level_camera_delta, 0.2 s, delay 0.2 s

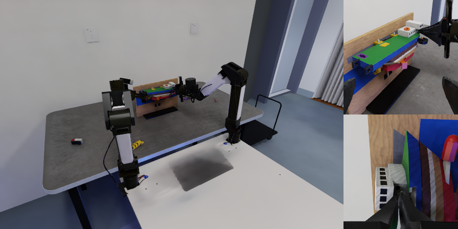R 13 473 1196, -58 13 81, 7 99 -10, 0. L -173 414 961, 41 23 88, 90 0 -43, 88. Camera 666, 0 49 87, 100 0 0

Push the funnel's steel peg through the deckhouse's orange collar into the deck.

R529502468502502492539 L500500500500500500501
